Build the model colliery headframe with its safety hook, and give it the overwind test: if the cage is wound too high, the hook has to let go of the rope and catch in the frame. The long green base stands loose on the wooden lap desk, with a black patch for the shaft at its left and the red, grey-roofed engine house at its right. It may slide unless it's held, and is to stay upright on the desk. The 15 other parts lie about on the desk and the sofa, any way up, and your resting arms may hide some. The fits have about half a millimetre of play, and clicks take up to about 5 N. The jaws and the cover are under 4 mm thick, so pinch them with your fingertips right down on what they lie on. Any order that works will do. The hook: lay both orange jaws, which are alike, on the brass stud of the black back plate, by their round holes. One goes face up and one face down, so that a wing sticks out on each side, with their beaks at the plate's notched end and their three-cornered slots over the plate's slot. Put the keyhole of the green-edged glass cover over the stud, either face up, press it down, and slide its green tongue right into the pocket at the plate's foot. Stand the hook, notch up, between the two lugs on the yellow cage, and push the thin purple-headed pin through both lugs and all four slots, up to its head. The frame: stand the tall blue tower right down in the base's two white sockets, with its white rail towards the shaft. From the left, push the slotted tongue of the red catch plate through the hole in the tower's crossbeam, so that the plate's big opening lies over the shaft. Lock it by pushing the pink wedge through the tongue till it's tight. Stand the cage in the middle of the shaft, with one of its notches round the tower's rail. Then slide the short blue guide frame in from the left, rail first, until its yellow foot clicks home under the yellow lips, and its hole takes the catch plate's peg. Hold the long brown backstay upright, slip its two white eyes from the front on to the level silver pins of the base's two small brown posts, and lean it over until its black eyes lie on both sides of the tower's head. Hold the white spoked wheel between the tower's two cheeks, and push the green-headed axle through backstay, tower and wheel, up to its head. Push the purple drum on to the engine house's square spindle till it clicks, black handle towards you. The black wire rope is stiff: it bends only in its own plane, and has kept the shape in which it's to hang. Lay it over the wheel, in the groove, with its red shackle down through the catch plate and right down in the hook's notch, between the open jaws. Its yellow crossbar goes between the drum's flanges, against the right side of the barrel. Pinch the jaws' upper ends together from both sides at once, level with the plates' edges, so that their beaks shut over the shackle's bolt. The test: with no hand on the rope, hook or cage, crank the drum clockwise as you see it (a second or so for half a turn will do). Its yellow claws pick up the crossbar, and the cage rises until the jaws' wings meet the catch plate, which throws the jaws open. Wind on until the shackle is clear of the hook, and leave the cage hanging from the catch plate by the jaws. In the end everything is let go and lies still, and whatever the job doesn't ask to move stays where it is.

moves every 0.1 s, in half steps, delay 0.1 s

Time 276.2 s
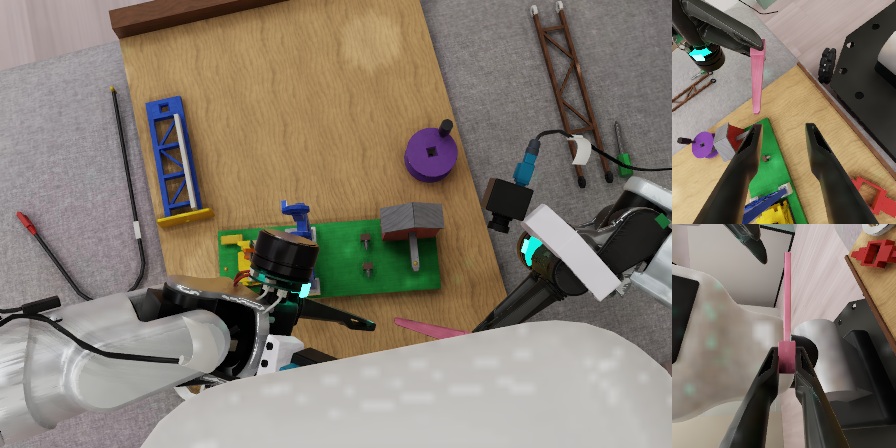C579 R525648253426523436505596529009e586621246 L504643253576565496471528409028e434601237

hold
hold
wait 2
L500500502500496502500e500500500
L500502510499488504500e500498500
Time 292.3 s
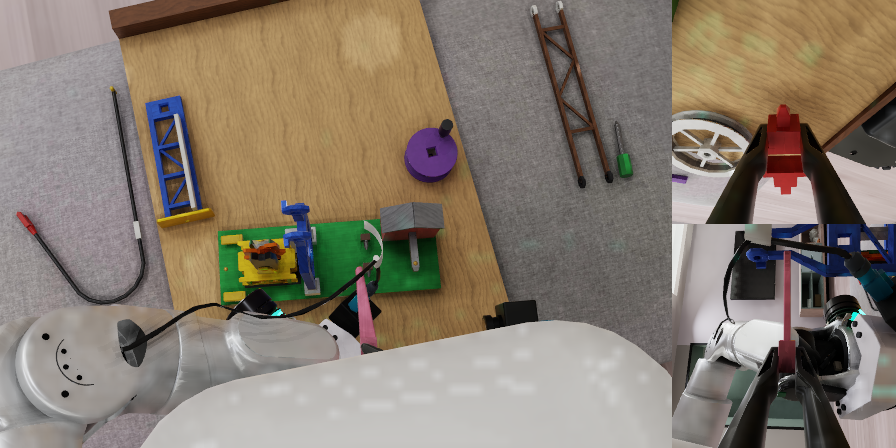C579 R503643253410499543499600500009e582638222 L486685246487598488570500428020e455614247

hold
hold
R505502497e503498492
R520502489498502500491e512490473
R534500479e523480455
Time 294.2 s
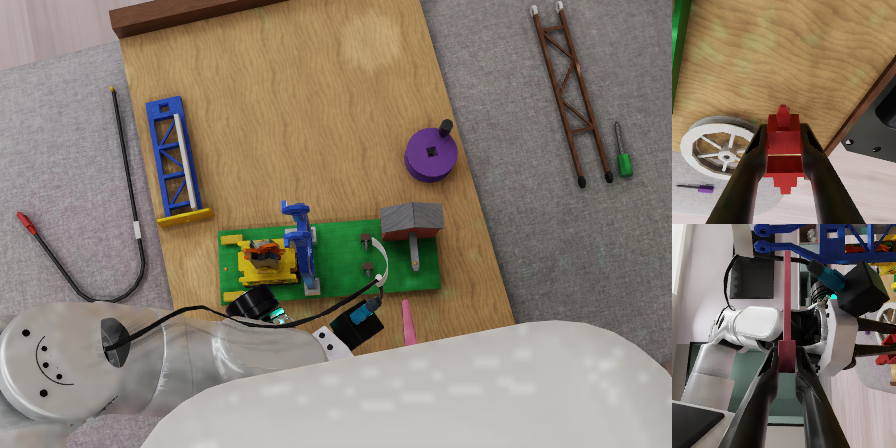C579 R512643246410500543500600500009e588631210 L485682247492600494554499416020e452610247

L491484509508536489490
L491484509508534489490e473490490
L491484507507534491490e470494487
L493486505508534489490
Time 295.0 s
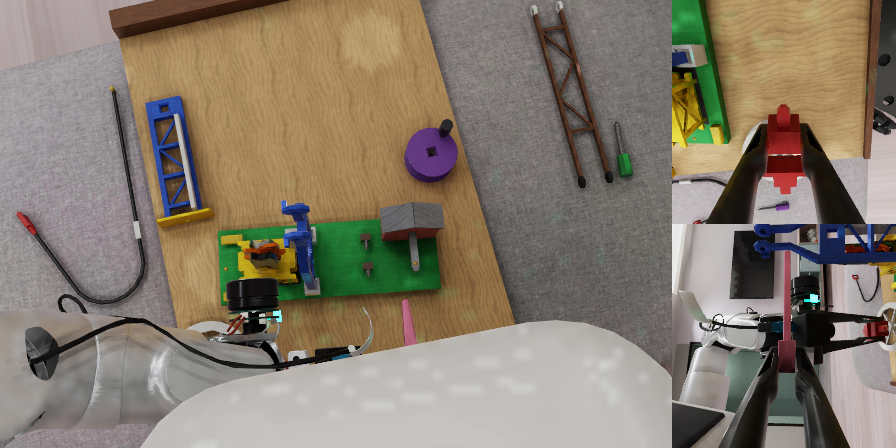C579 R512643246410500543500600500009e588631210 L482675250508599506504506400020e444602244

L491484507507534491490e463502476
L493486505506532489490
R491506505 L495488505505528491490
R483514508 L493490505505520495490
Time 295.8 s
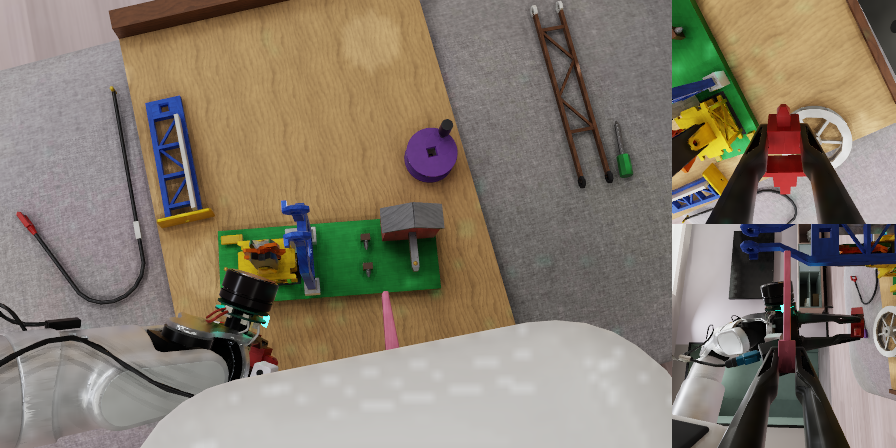C579 R507646249410500543500600500009e584636211 L480670252522597508467515407020e436601239

R478518511 L496498501502508498490
R478518511 L498496502500510498490
R478516511 L498496502500510498490
R476516509 L496498501502508498490e490508488
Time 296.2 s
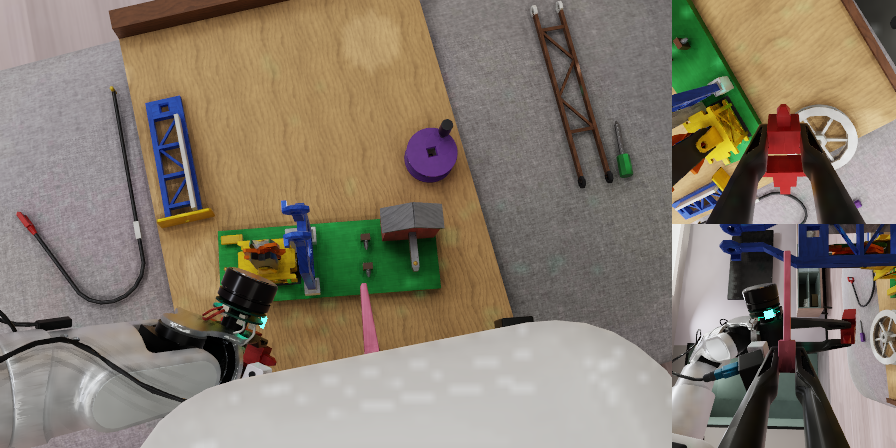C579 R503650251410500543500600500009e579640212 L480669253525597508461517409020e435600238

R476518509 L496498501502508498490e488508488
R478516509 L498498500501508496490
R480512513 L498496502503512496490
R479510517 L495494503503514496490
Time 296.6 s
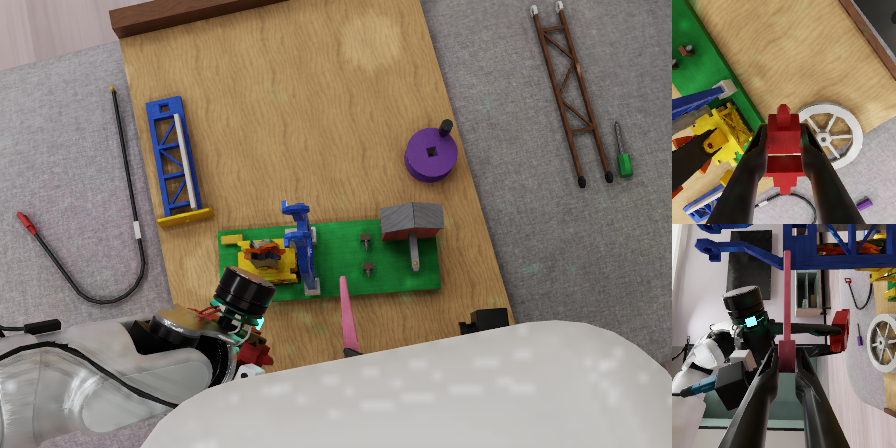C579 R499653253410500543500600500009e574643214 L480668253527596508456520412020e433601236

R479508519 L493494503503514496490
R479508519 L493494503503514496490
R479508517 L496494501502514498490
R487506508 L493492503505522495490
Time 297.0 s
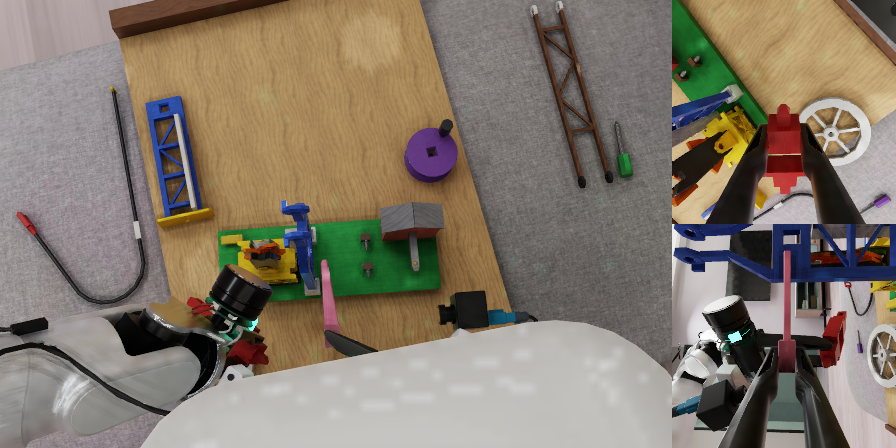C579 R495655257410500543500600500009e570645216 L479667253531595507447523418020e433600235

R496502501 L491488505507532491490
L489486506509534493490
L489486506509534493490
L487486506509534493490
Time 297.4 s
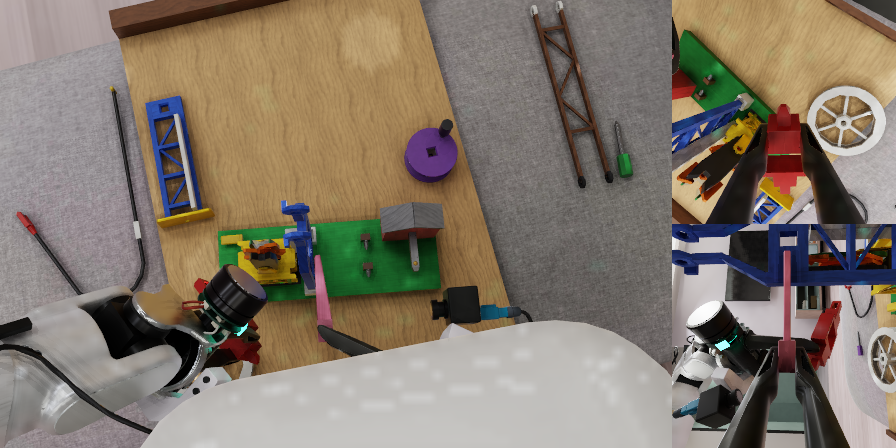C579 R494655257410500543500600500009e569645217 L478664254538592504432531434020e432598234

L485486506511532494490
L483488504511532494490
L484490502513534494490
L484490502515532496490
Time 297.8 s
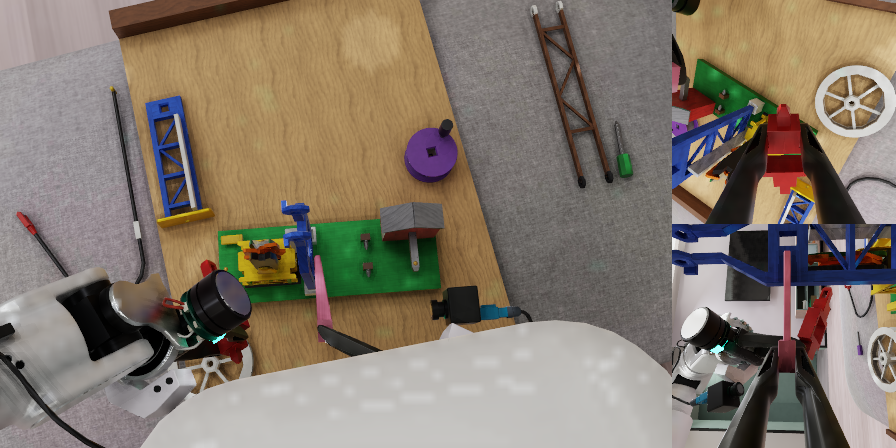C579 R494655257410500543500600500009e569645217 L475661255544590501420540456020e431595233

L482490499515532496490
L480490499517532496490
L480492499519530497490e481508477
L480492497519530497490e482512475
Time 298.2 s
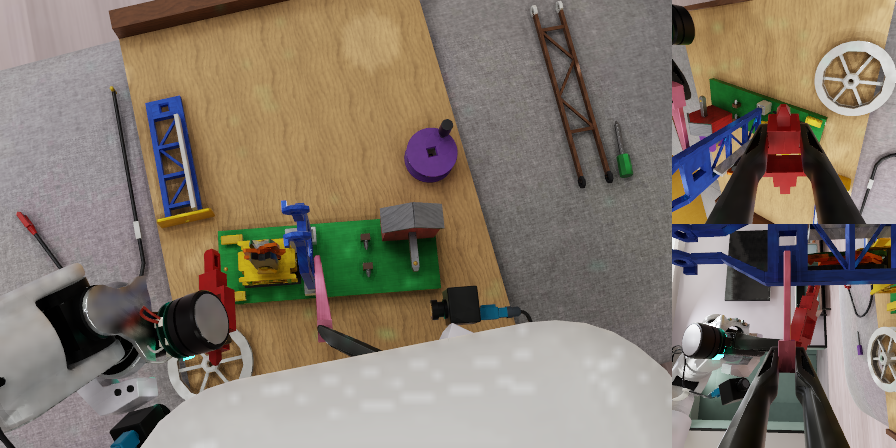C579 R494655257410500543500600500009e569645217 L471659255547588501413546482020e429593230

L482494495517530496490
L484492500516532498490
L483492504516532500490
L485494506516532500490
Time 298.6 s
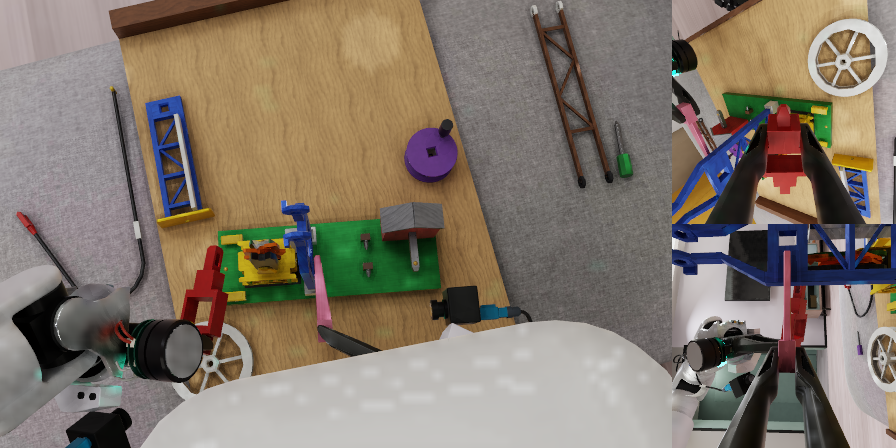C579 R494655257410500543500600500009e569645217 L468657254549587501413549509020e427594227

L487494506516532502490e495506493
L489494508516532504490e498508498
L492496511514532504490
L494496515513534506490
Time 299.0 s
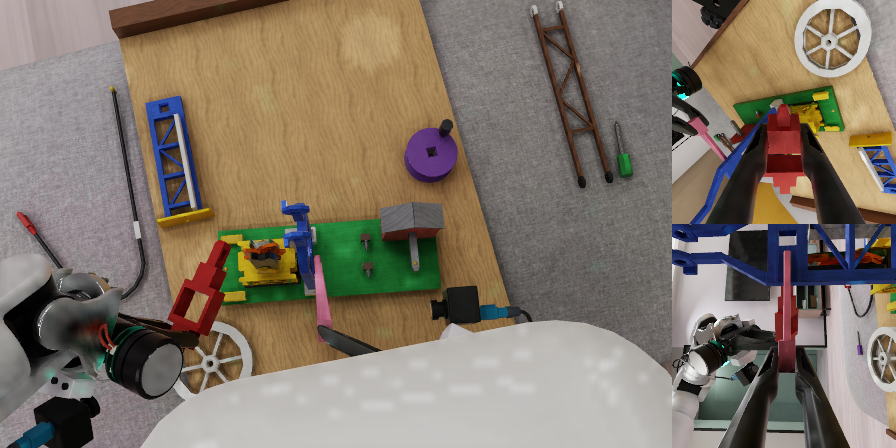C579 R494655257410500543500600500009e569645217 L466655256548588499418545536020e426594226

L495494518515534508490
L499494520515534510490
L501494520513534510490
L501492522513534510490
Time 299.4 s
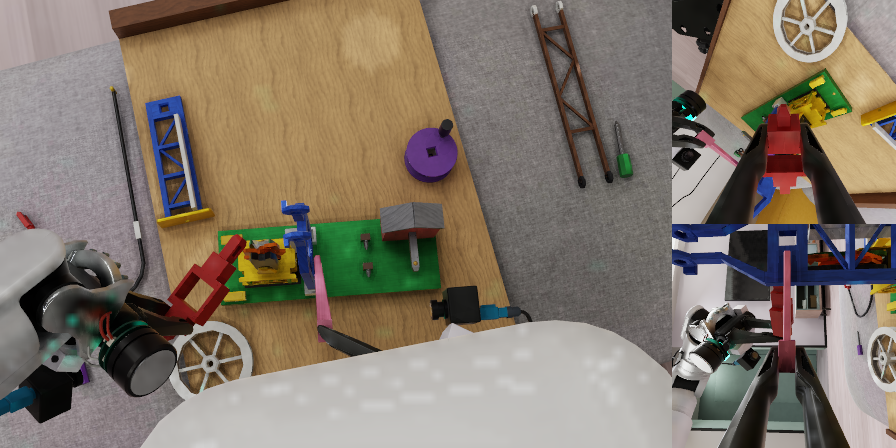C579 R494655257410500543500600500009e569645217 L465654259542590497428536559020e429593230

L501494522513534510490
L501494522513534510490
L501494522513534510490
L501494522513534510490
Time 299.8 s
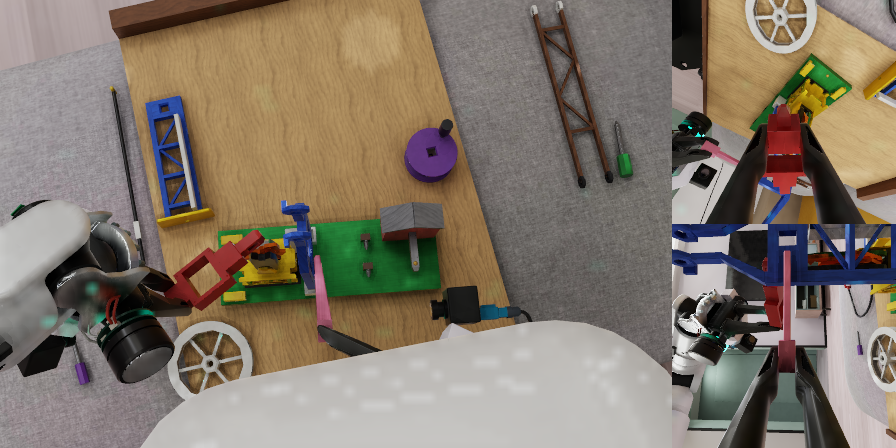C579 R494655257410500543500600500009e569645217 L465653264535593496444525579020e432591233

L501494522513534510490
L501494522515534510490
L501494522515532510490
L500496514507518507490
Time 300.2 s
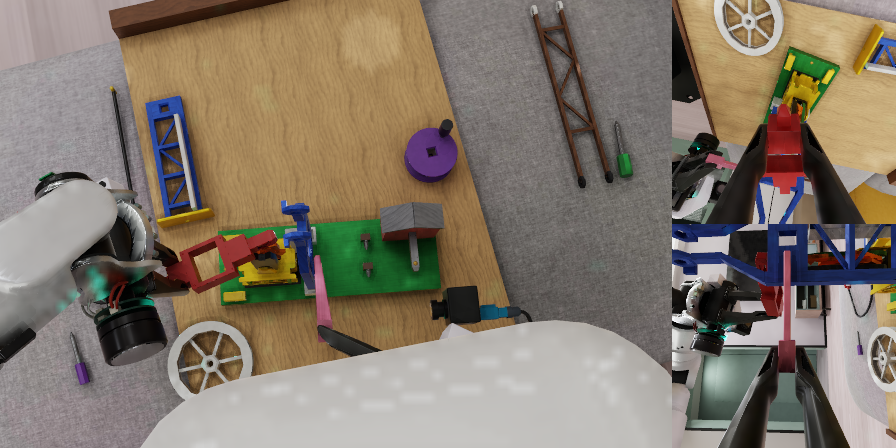C579 R494655257410500543500600500009e569645217 L465652268527596497464513592020e435590236

L500496512507518505490
L502496516509526507490
L502496514507520507490
L502498512507518505490
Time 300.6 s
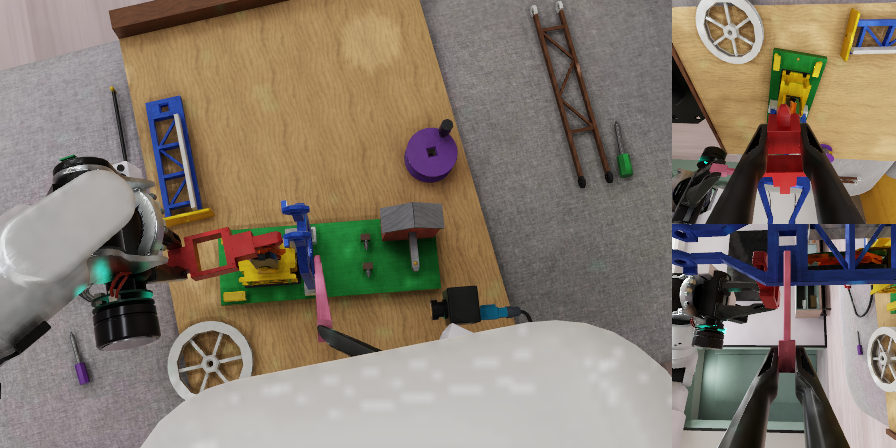C579 R494655257410500543500600500009e569645217 L465651271523597499479506597020e436590238

L500498514509522505490
L500500514507520505490
L503506509503510505490
L504512503
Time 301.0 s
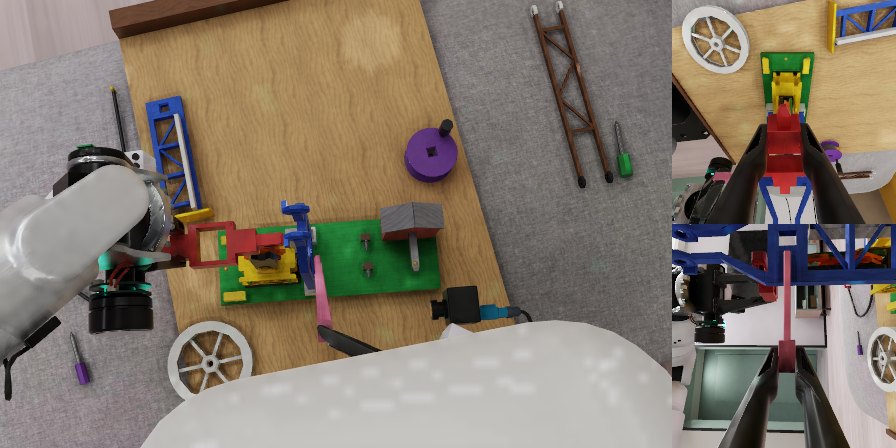C579 R494655257410500543500600500009e569645217 L465650274519598501492501600020e438590239

L502512500
L500510500
L500510502
L500510502e509494505
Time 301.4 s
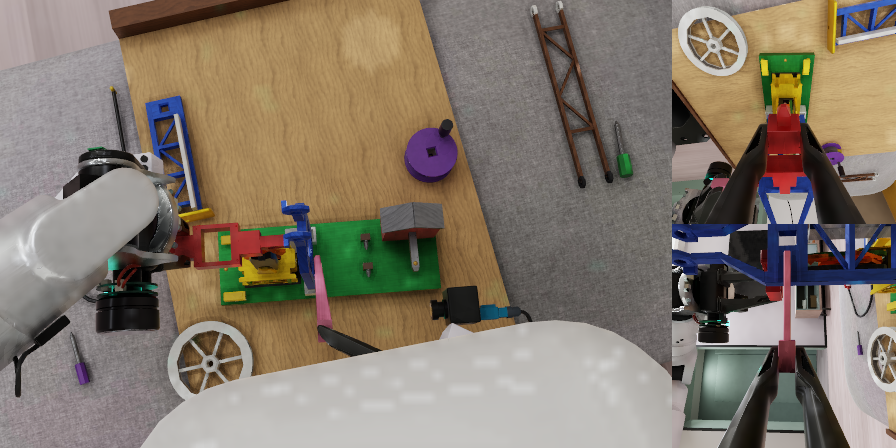C579 R494655257410500543500600500009e569645217 L466652274519598501493500600020e438591240

L502508500e509492505
L500506502502502502490
L500506502
L500506500
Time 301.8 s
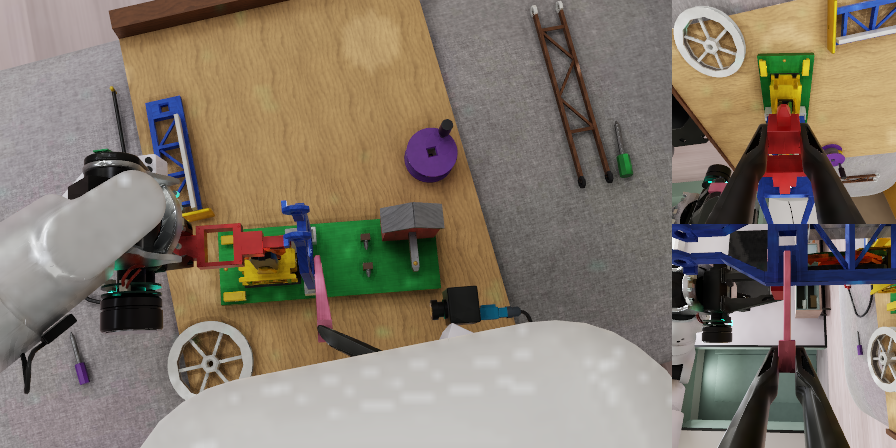C579 R494655257410500543500600500009e569645217 L466654274519598501493500600020e440590240

L500506500
L500508500
L500508500
L500506500
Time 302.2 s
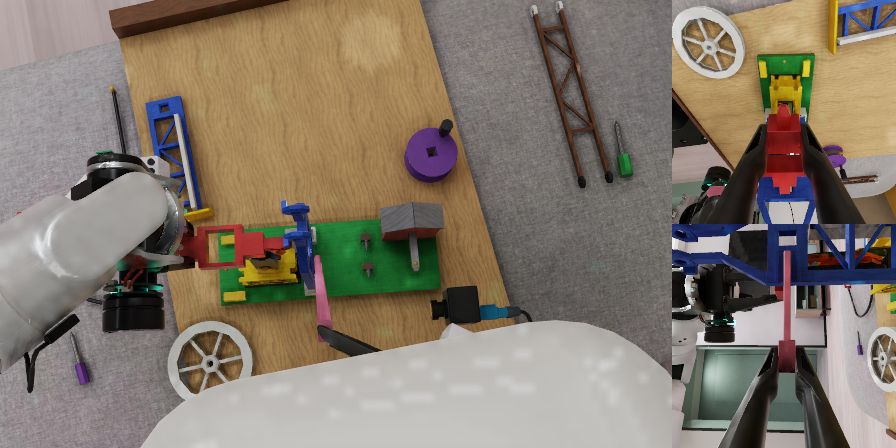C579 R494655257410500543500600500009e569645217 L466655274519598501493500600020e440591241

L500506502
L500508502
L500508500
L500506500
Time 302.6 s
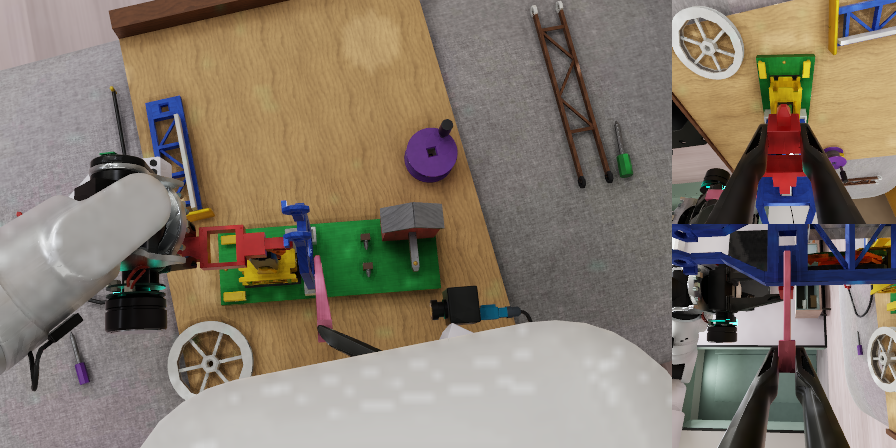C579 R494655257410500543500600500009e569645217 L466656274519598501493500600020e440592241

L500504502
hold
hold
hold
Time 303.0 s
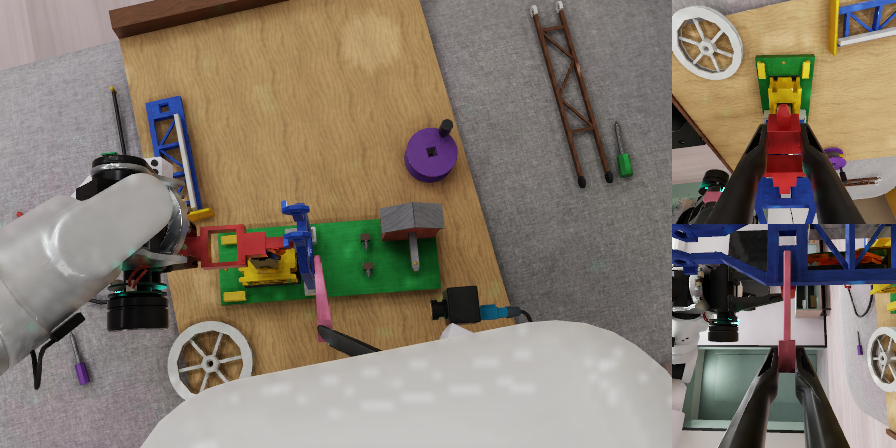C579 R494655257410500543500600500009e569645217 L466656275519598501493500600020e440592241

hold
L502502500
L504502501500500498490
L506502501501498496490
hold
L504500501
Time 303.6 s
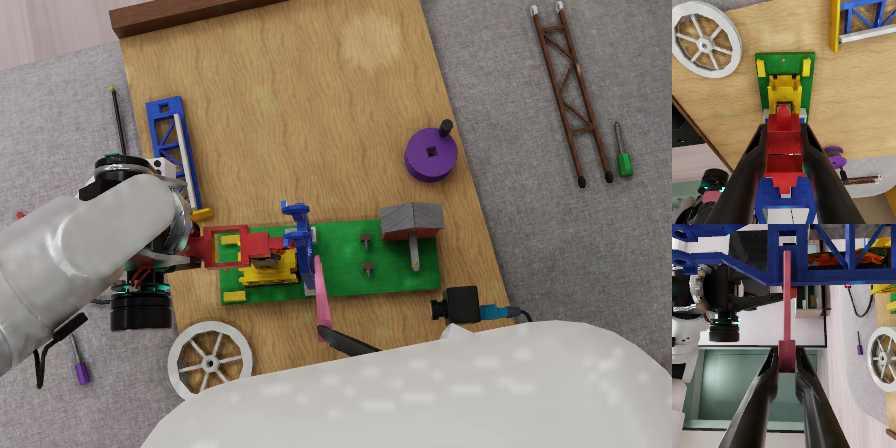C579 R494655257410500543500600500009e569645217 L467657275520598502493500600020e440592241

L504500501
L506500501
L506500501
L506498501
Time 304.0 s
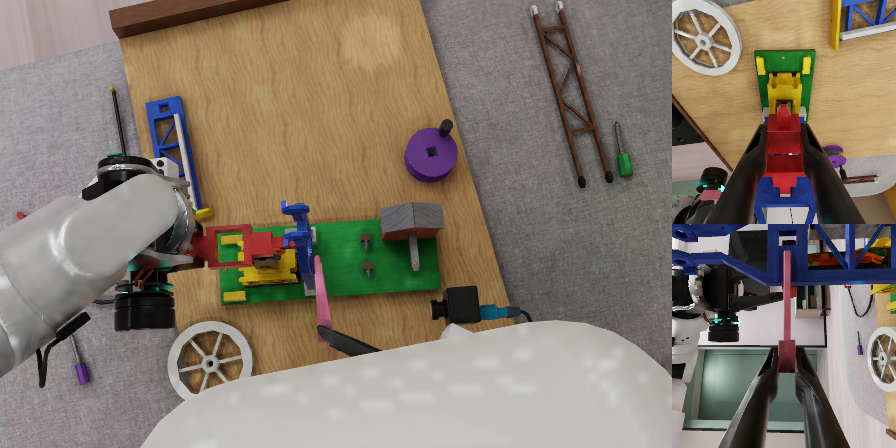C579 R494655257410500543500600500009e569645217 L468657275520598502493500600020e441593242

L506498501
L506500501
L506500501
L506500501
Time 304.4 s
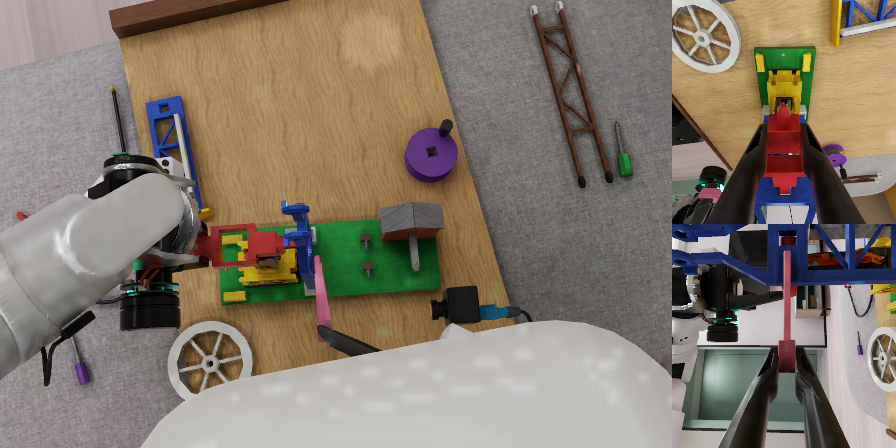C579 R494655257410500543500600500009e569645217 L469657275520598502493500600020e441593242

L506500499
L506500499
L506498501
L506498501
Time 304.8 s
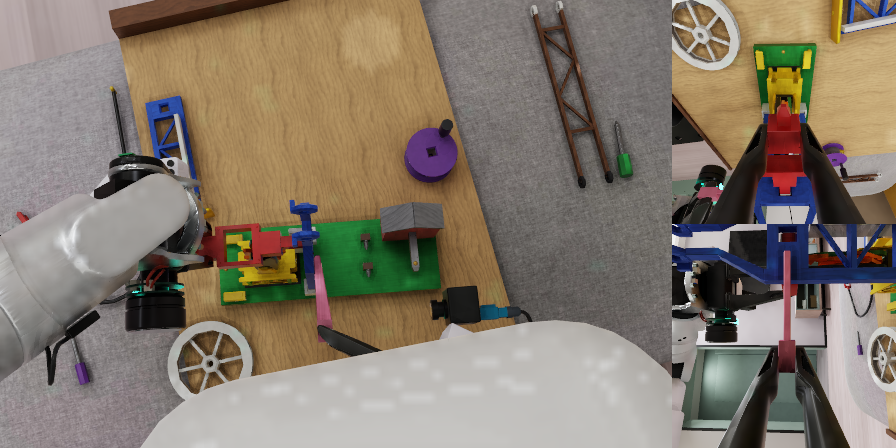C579 R494655257410500543500600500009e569645217 L470657275520598502492500600020e442593242

L508498501
L506500501
L506500501
L506500501
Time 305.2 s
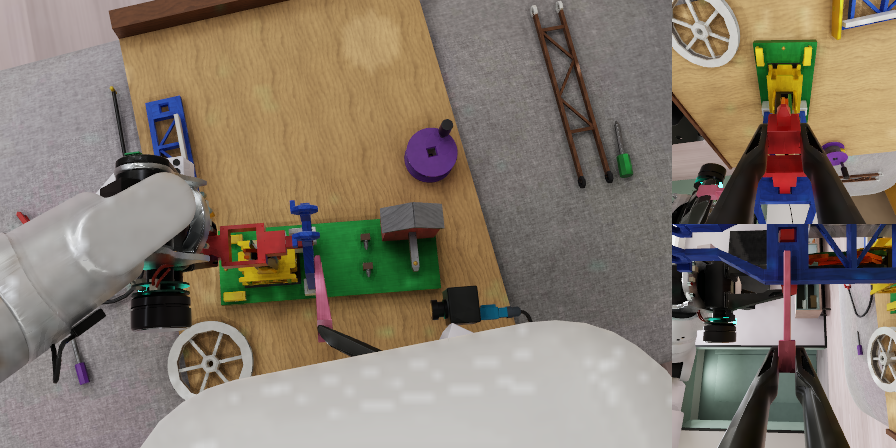C579 R494655257410500543500600500009e569645217 L471657275520598502493500600020e442593243

L506500501
L506500501
L506498501
L506498501
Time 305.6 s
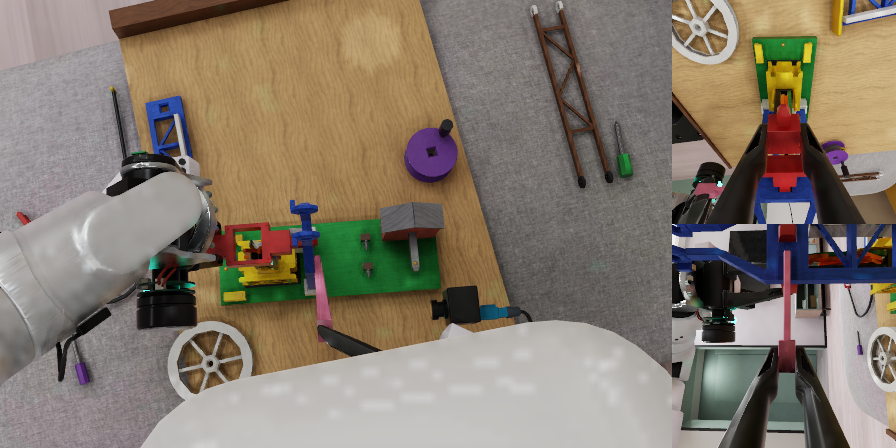C579 R494655257410500543500600500009e569645217 L472657275520598502493500600020e443593243

L506500501
L506500501
L504500501
L504500501
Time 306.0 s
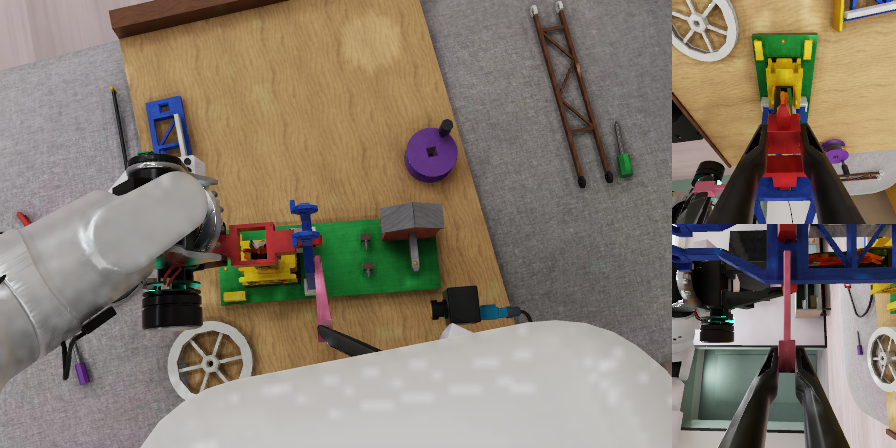C579 R494655257410500543500600500009e569645217 L473657275520598502493500600020e443593244

L506500501
L506500501
L506500501
hold
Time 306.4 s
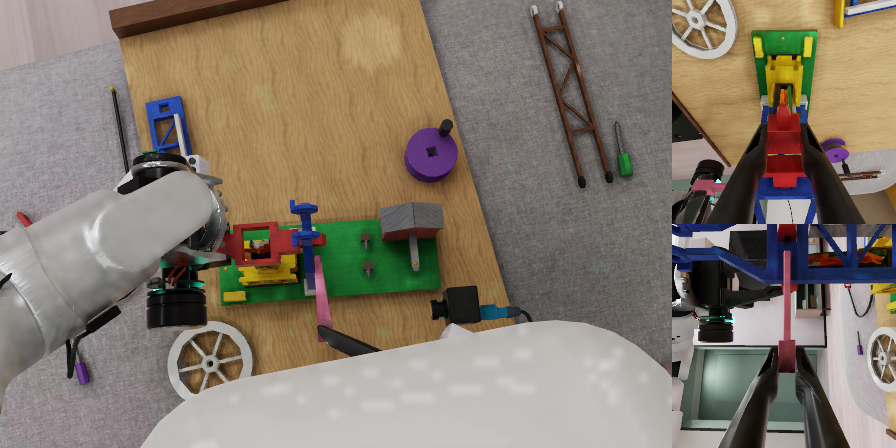C579 R494655257410500543500600500009e569645217 L474657275520598502493500600020e444593244

hold
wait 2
R500500502
R499500504500496498491
R499500506499494496491
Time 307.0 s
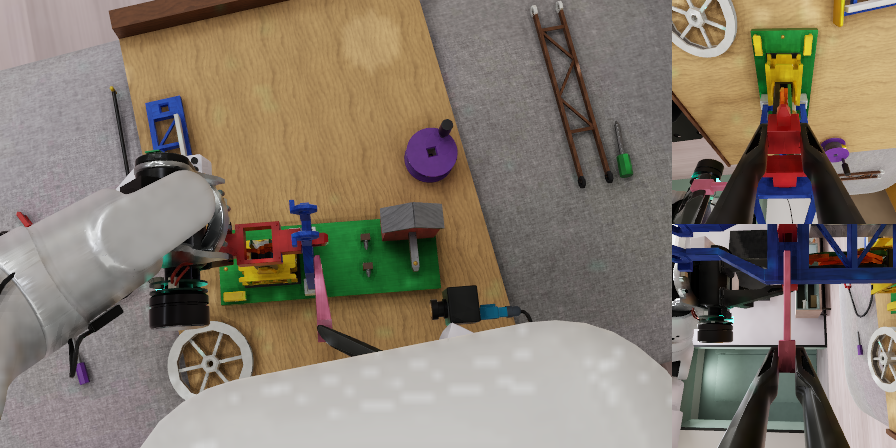C579 R493655257409500542500600500009e569645217 L474657275520598502493500600020e444593244

R501500506
R501498506
R499498506
R499500506
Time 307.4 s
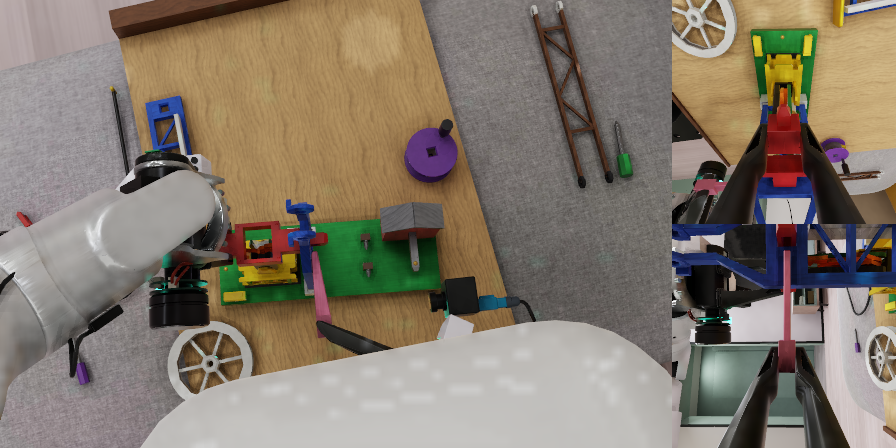C579 R493655258408502540502600499009e569645219 L474657275520598502492500600020e444593244

R499500506
R499500506500502500491
R499498506
R501500506502504500491
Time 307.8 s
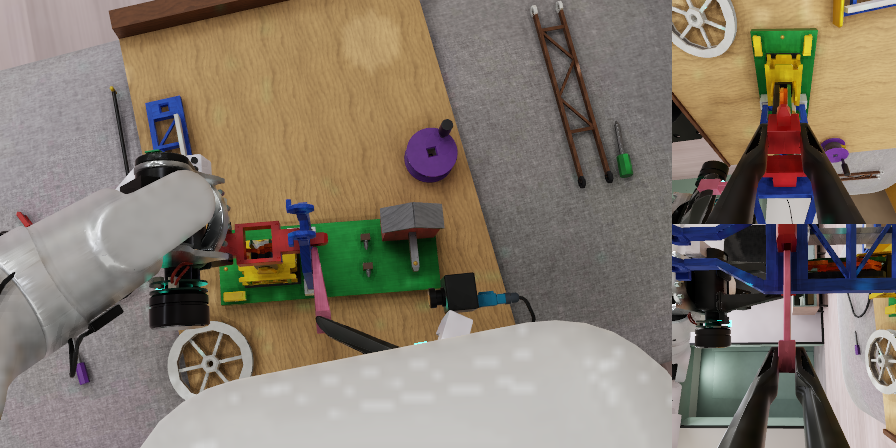C579 R493655259409502541502600499009e569646219 L474657275520598502492500600020e444593244

R501500506
R501500506
R499498508
R499498508
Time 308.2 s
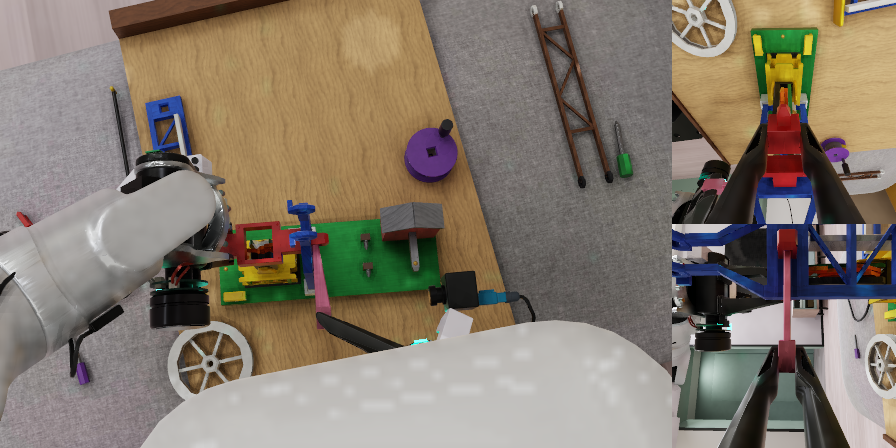C579 R493655260409502542502600500009e569646219 L474657275520598502493500600020e444593244

R499500506
R499500506
R499500506
R501498508
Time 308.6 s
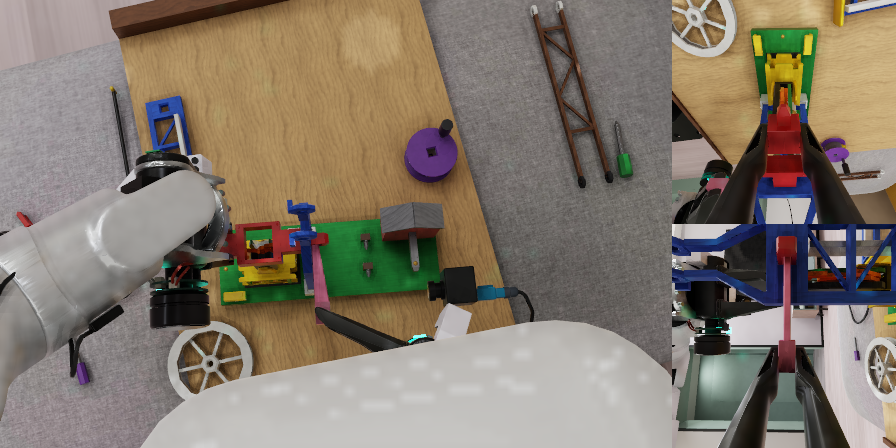C579 R493655261409502542502600500009e568646220 L474657275520598502493500600020e444593244

R501498508
R499500506
R499500506
R499500506
